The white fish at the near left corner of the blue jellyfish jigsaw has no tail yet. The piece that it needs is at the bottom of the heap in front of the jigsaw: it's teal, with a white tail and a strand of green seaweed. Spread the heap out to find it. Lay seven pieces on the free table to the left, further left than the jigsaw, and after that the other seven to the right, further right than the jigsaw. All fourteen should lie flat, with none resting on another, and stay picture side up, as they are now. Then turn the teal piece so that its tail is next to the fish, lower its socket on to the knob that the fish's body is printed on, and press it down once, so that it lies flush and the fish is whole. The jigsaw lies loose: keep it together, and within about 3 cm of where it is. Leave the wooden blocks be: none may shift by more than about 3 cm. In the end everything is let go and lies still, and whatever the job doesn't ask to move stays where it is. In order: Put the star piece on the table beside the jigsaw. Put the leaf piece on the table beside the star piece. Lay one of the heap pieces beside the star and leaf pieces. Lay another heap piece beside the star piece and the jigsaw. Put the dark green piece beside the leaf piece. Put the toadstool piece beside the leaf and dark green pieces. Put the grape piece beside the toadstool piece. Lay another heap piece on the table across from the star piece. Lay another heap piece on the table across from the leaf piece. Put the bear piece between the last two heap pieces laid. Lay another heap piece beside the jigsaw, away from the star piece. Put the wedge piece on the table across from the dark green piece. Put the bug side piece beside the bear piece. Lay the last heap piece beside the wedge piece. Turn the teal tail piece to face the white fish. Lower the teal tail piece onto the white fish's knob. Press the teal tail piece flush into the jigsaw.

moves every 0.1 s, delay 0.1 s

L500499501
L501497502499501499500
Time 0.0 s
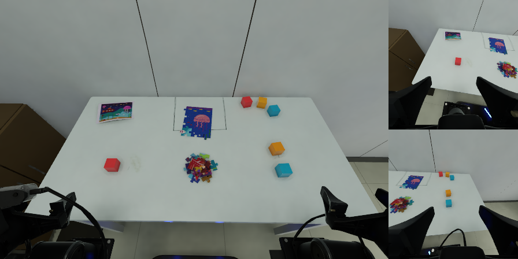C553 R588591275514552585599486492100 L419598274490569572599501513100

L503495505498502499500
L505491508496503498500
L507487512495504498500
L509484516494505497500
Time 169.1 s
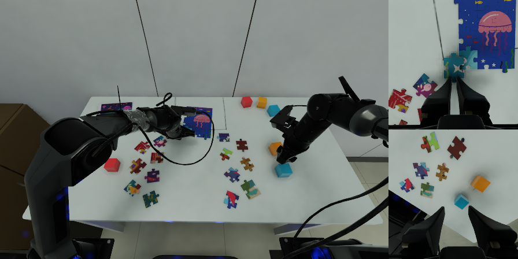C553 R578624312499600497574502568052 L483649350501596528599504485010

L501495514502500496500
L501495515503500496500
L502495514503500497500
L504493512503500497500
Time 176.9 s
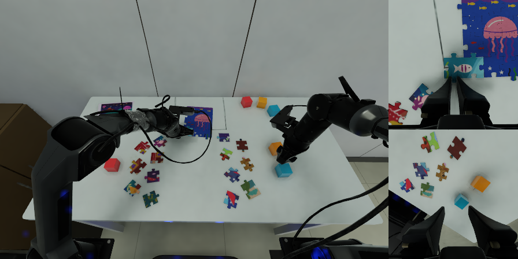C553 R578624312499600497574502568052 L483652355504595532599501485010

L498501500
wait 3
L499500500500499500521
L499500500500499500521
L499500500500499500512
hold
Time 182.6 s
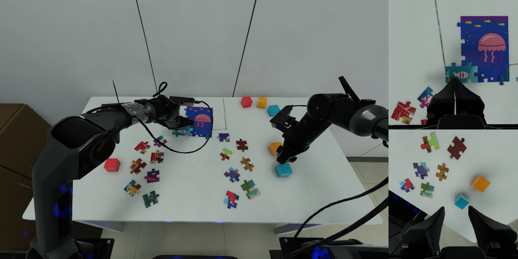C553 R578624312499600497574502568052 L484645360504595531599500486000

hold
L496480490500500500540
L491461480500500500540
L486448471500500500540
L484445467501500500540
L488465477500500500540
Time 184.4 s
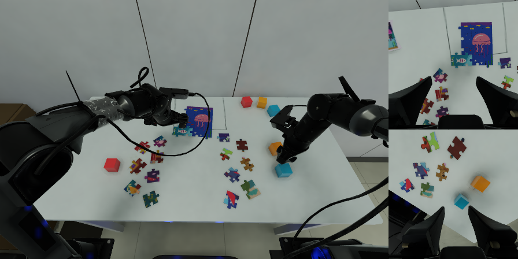C553 R578624312499600497574502568052 L479625349504595531599500486098

hold
hold
hold
hold
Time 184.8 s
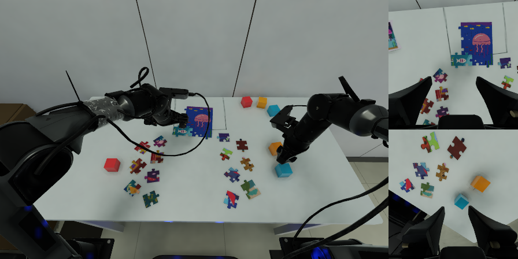C553 R578624312499600497574502568052 L479625349504595531599500486098

hold
hold
hold
hold
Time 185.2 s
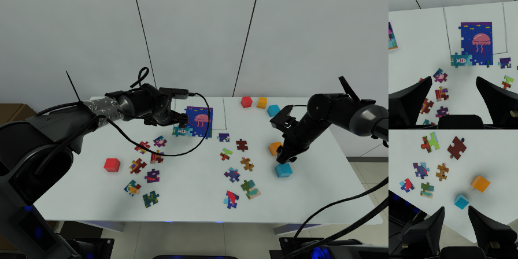C553 R578624312499600497574502568052 L479625349504595531599500486098

done
